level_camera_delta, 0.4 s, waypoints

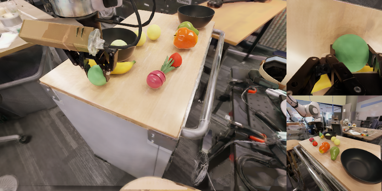R -131 264 311, 0 100 0, -97 0 25, 51. Camera 294, 0 75 66, 100 1 0

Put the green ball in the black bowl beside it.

R507452509500500499460
